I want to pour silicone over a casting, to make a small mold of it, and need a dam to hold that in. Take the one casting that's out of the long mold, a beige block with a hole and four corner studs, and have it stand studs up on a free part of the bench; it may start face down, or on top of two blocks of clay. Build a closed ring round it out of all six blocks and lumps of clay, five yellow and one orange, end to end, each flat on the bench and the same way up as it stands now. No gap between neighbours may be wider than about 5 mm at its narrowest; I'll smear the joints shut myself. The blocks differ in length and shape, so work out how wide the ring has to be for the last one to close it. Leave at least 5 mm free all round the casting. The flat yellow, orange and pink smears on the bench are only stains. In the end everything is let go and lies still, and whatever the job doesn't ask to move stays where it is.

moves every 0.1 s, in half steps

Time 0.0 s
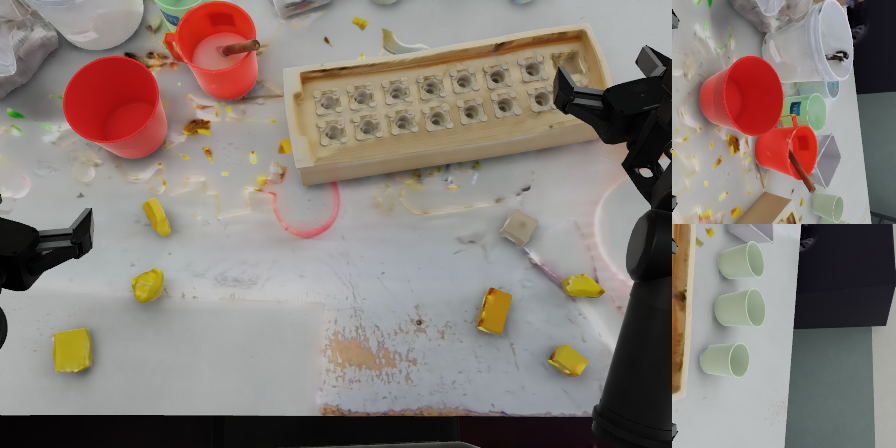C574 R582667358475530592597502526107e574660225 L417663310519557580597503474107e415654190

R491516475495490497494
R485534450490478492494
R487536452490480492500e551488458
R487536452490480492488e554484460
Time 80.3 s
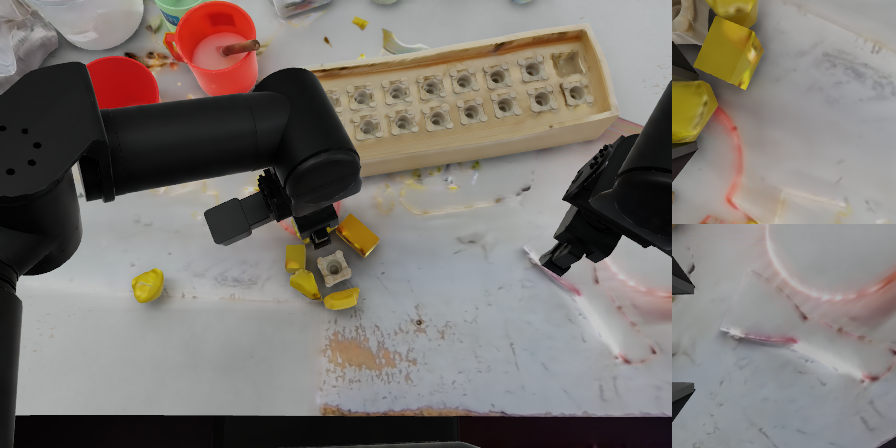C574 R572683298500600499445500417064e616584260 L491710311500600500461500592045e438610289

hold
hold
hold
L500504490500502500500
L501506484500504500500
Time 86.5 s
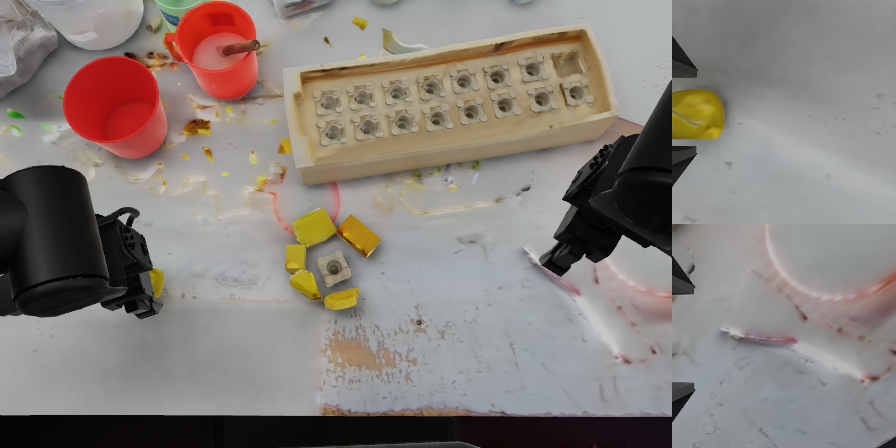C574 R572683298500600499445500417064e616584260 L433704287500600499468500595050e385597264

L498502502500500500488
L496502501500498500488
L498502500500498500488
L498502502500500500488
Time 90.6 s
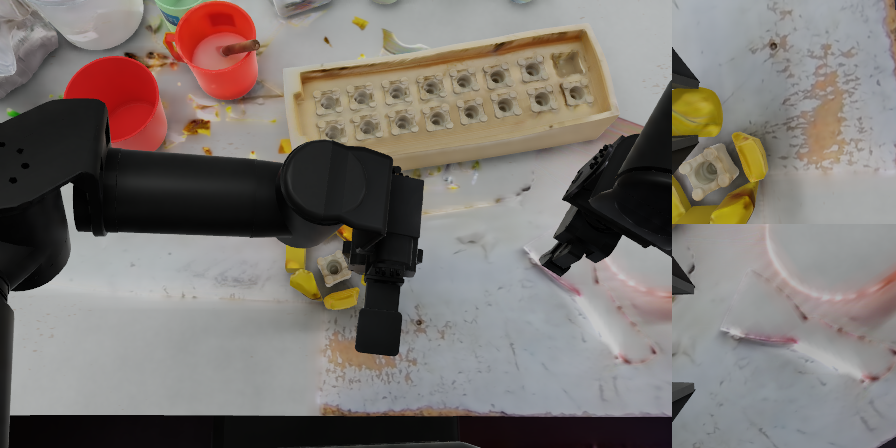C574 R572683298500600499445500417065e616584260 L514696292500600500401500512035e434615286

L504516497e501522492
L504516497
L504516497
L506514497
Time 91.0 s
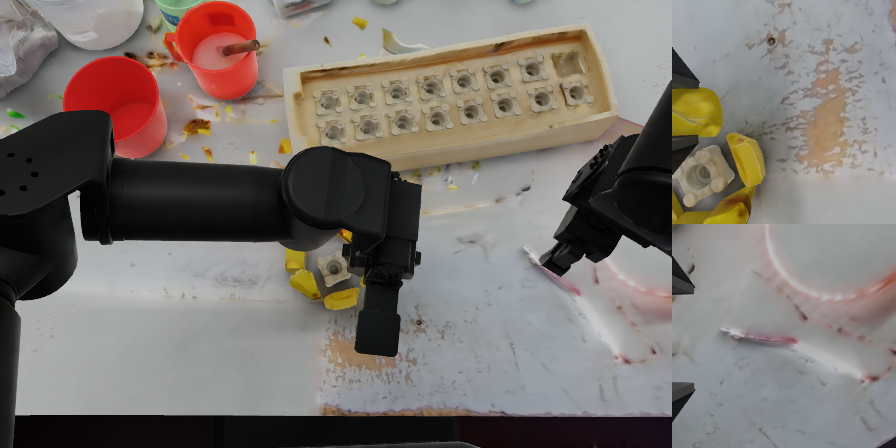C574 R572683298500600499445500417065e616584260 L514700292500600499401500512035e434618285

L504512497
L504510497
L504510497
L504512497e501518492
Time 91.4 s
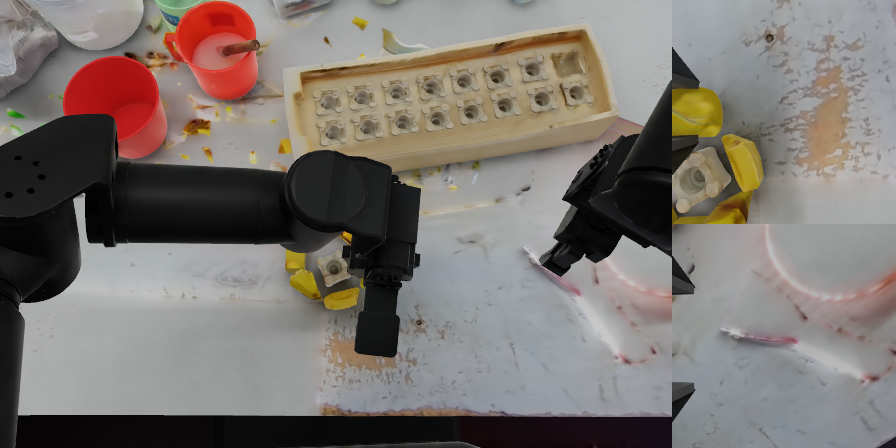C574 R572683298500600499445500417065e616584260 L514702292500600500401500512035e434620285

L504508497e499518492
L504502497
L504498501
L502498500
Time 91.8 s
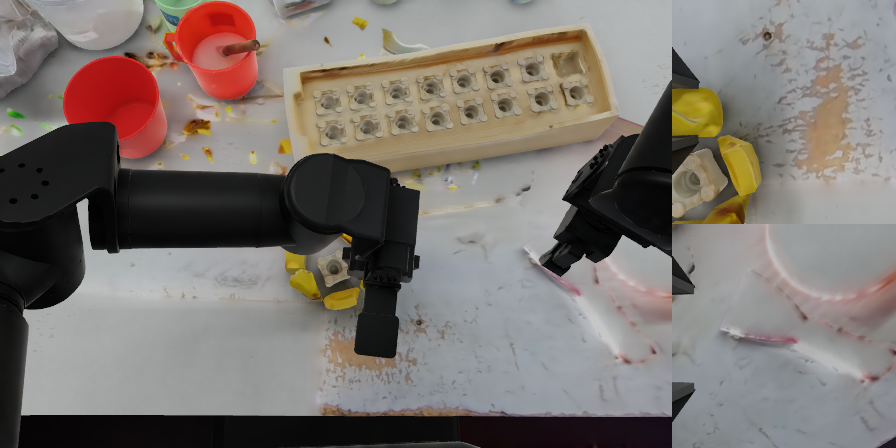C574 R572683298500600499445500417065e616584260 L514703292500600499401500512035e434622284

L504496499
L504496499
L502496500
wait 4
L494504501
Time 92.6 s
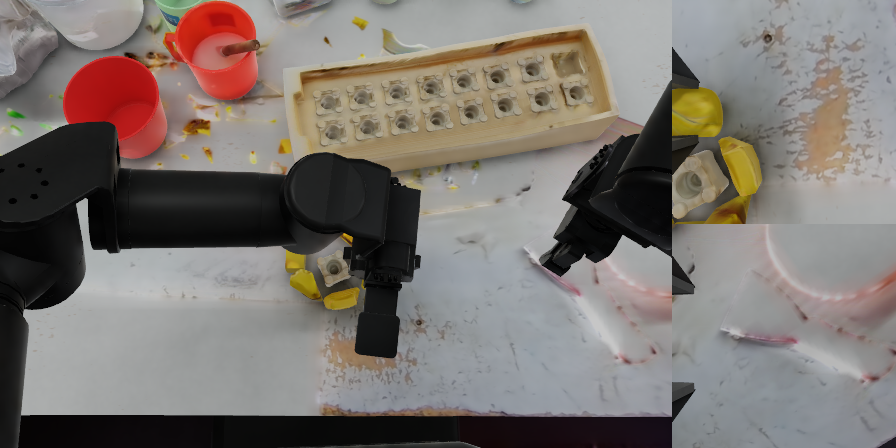C574 R572683298500600499445500417065e616584260 L514703292500600499401500512035e434622284

L488506502500498500500
L491506504
L498506500
L500506500
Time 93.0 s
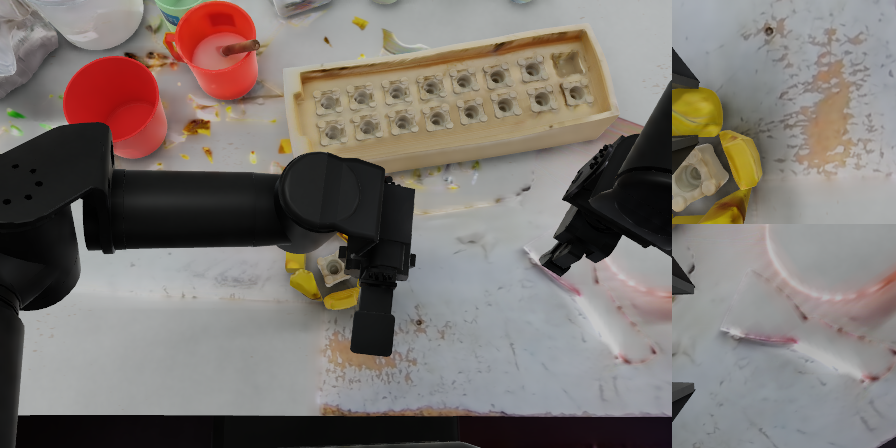C574 R572683298500600499445500417065e616584260 L513703292500600499401500512035e433622284

L500506500
L500504500500498500514
L500504502500498500509
L500504500500500500506
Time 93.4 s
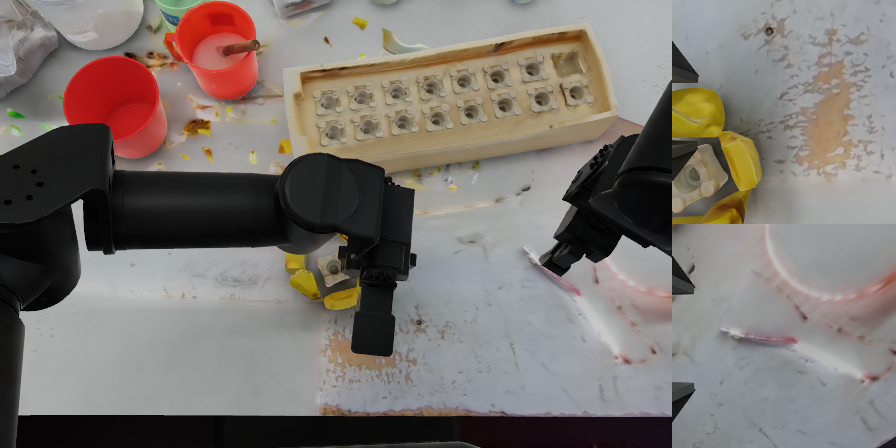C574 R572683298500600499445500417065e616584260 L513704293500600499401500511044e433622284

hold
hold
hold
L500484500
L500466500
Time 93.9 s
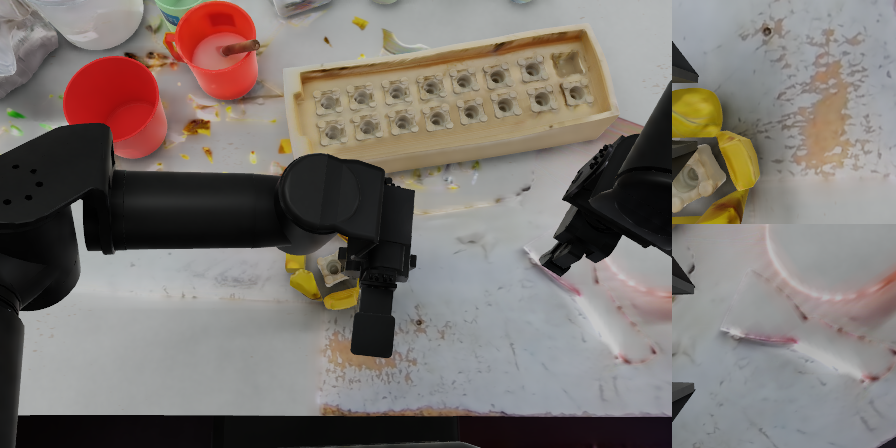C574 R572683298500600499445500417065e616584260 L513703292500600499401500511044e432621284

L474450505e463492497
L448444507e438488493
L434460506500498500506
L434472504500500500506
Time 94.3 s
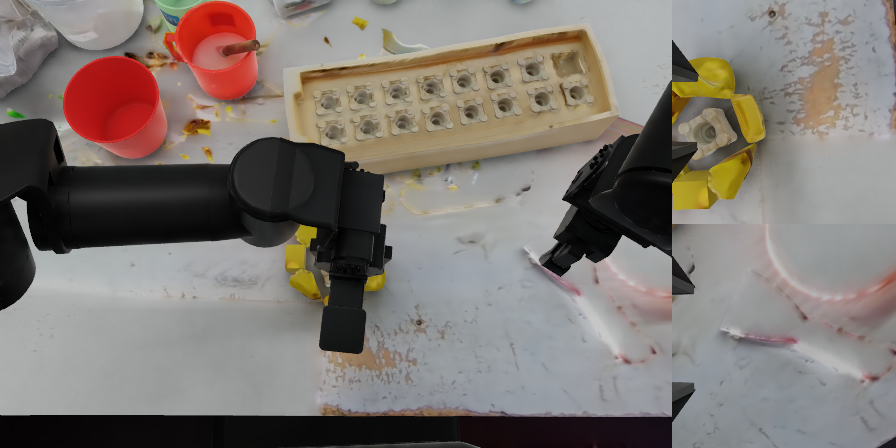C574 R572683298500600499445500417065e616584260 L503694293500600499401500511047e422619282

L430480505
L430480505500500500508
L430480505500500498507
L432478504502500498505
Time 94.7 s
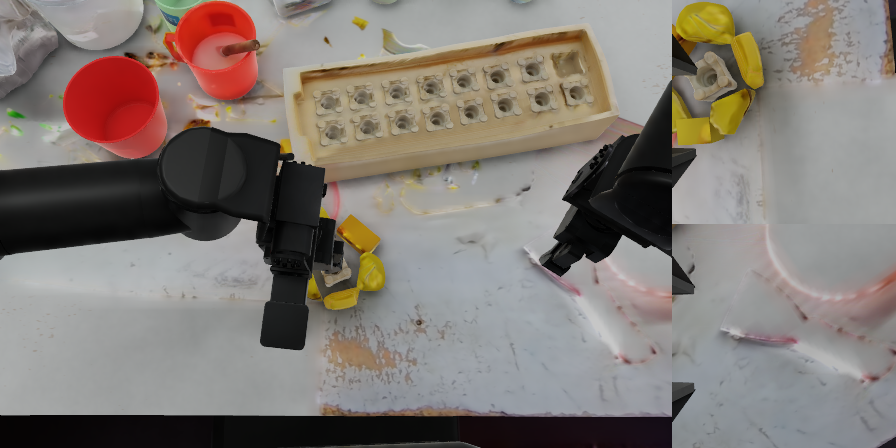C574 R572683298500600499445500417065e616584260 L488691293500600498401500511055e409615278

L458486504
L460486503502500500507
L444482504500500500507
L430480509500500500505
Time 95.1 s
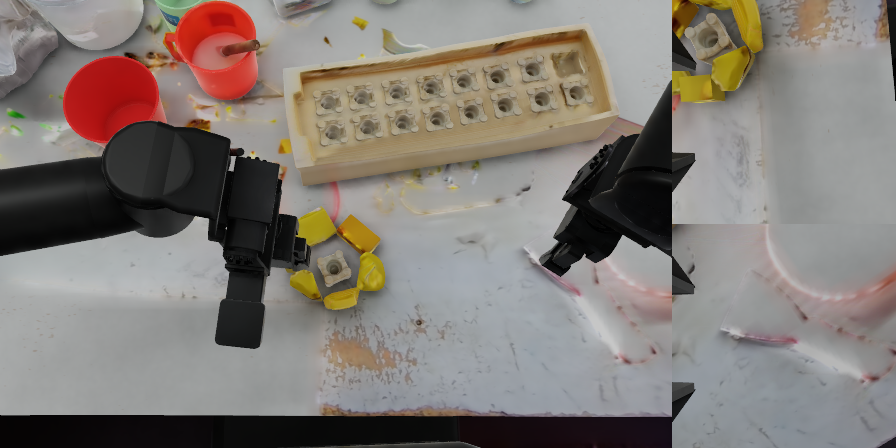C574 R572683298500600499445500417065e616584260 L477689294499600499401500511062e400612274

L460486505e467496478
L460486503e469498473
L442484503
L428482507
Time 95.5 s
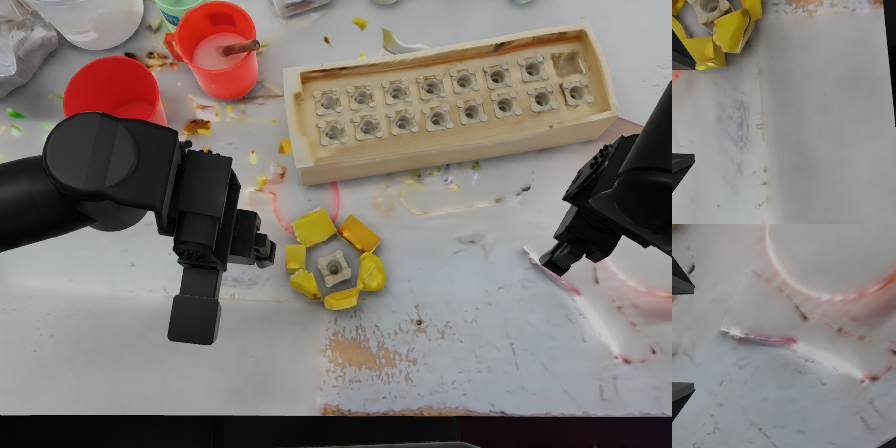C574 R572683298500600499445500417065e616584260 L465686295500600498401500512063e392609268

L460486505
L460486503
L447482502
L440482507
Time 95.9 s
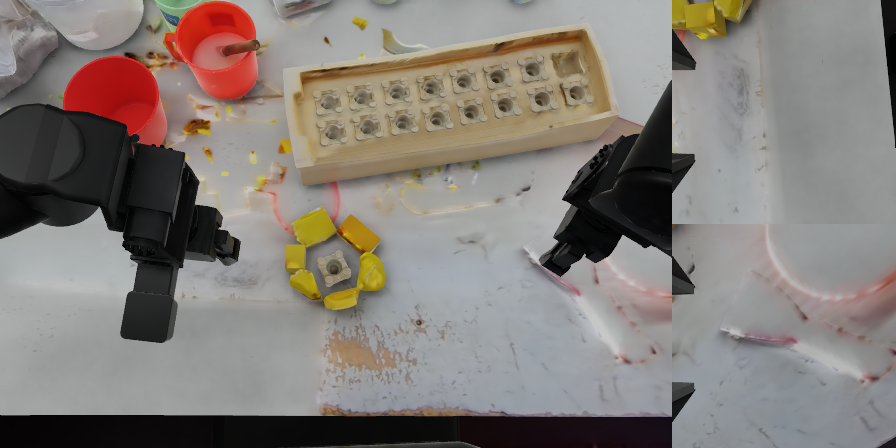C574 R572683298500600499445500417065e616584260 L455684295500600498401500512063e386606263

L458486506
L466488504
L469488506
L473490507
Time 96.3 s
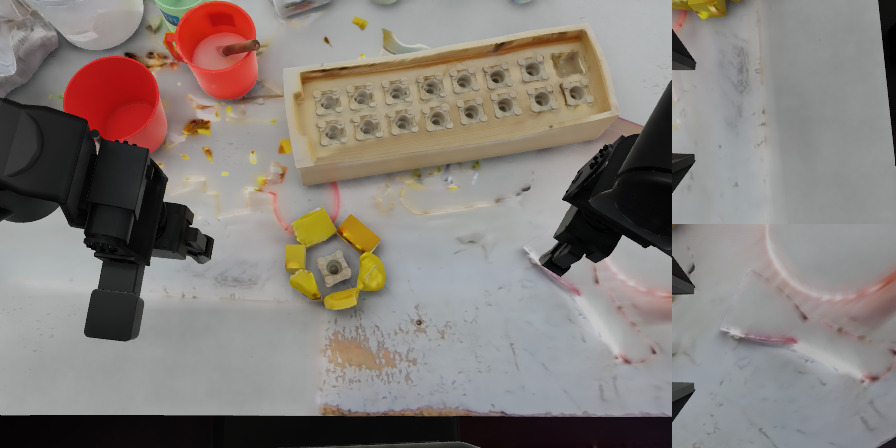C574 R572683298500600499445500417065e616584260 L448682295500600498401500512063e382604259

L479492506
L482492503
L485492505
L487494504
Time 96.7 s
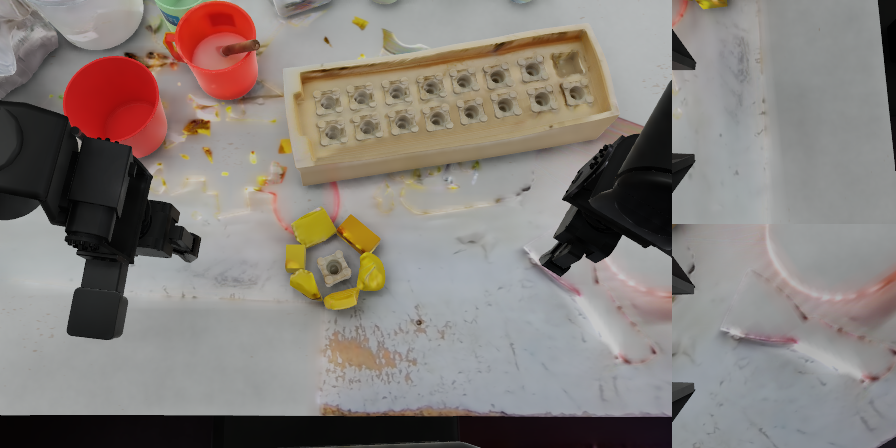C574 R572683298500600499445500417065e616584260 L445681295500600498401500512063e381603257

L489494504
L489494504
L489494504
L491496504
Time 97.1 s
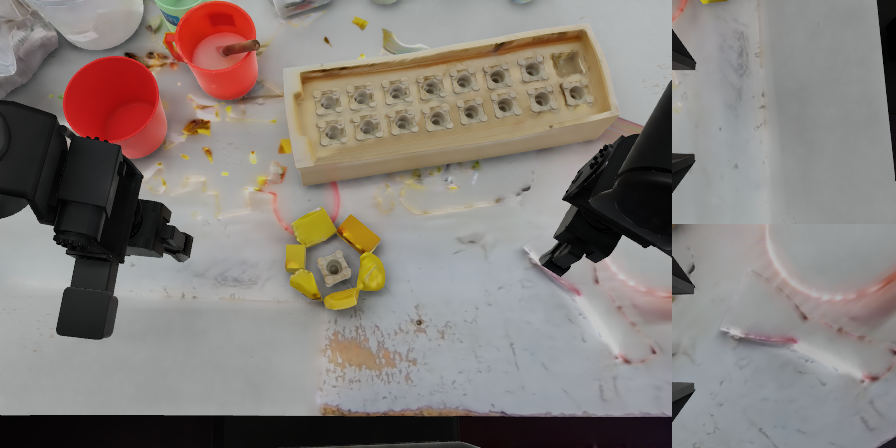C574 R572683298500600499445500417065e616584260 L442681295500600498401500512063e380602256

L497496505
L499496504
L499496504
L501496504
L501496504
hold
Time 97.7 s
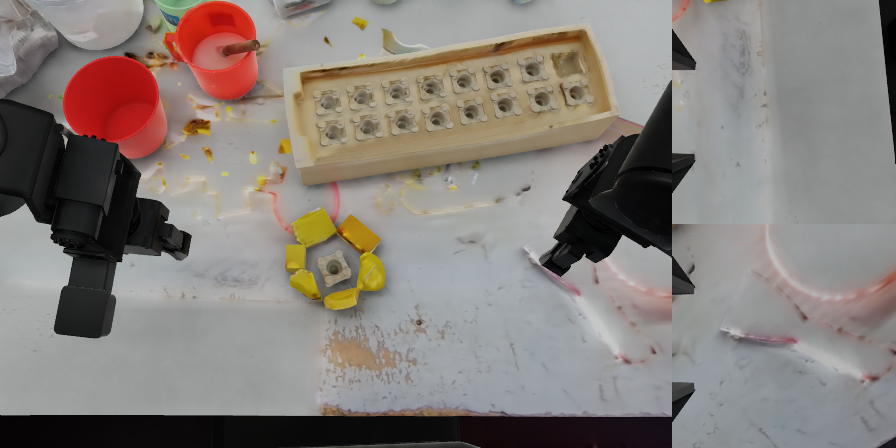C574 R572683298500600499445500417065e616584260 L442680296500600499401500512063e380602256

hold
hold
hold
hold
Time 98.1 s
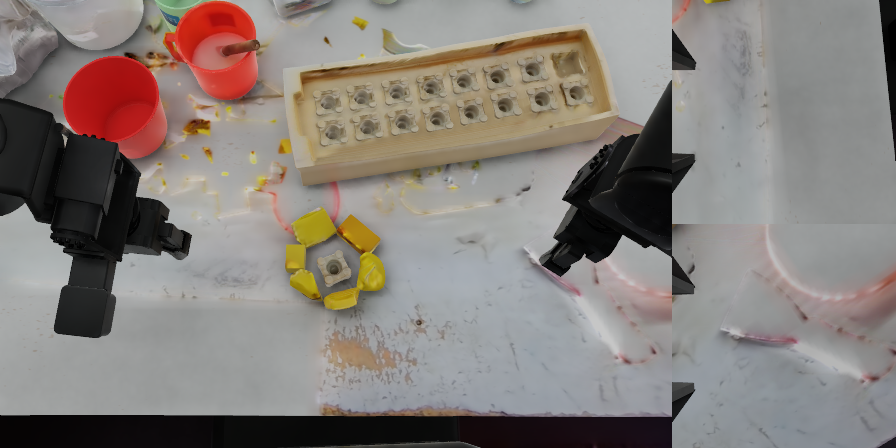C574 R572683298500600499445500417065e616584260 L442680296500600499401500511063e380602256

hold
hold
hold
hold
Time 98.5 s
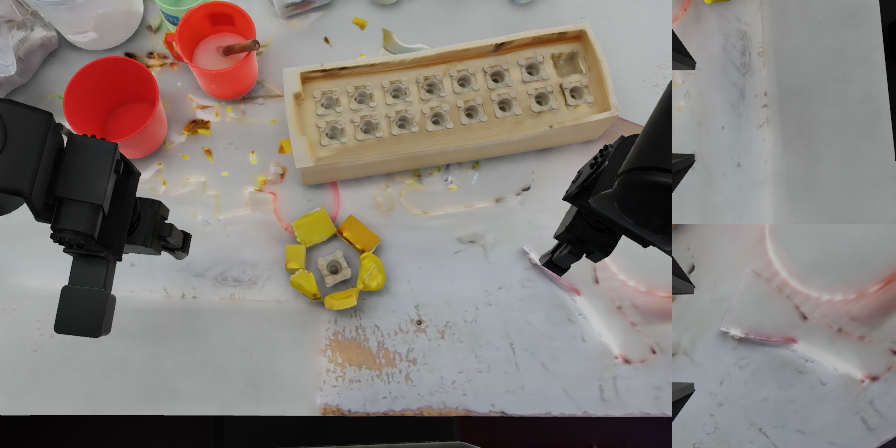C574 R572683298500600499445500417065e616584260 L442680296500600499401500511063e380602256

hold
hold
hold
hold
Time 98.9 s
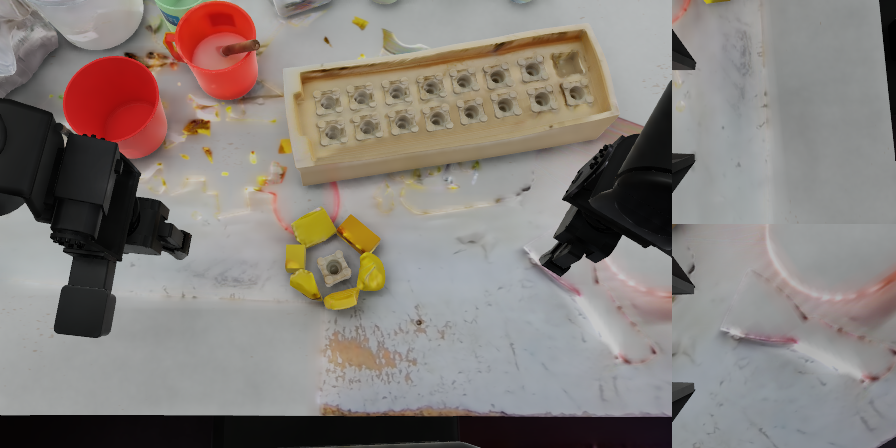C574 R572683298500600499445500417065e616584260 L442680296500600499401500511063e380602256

done
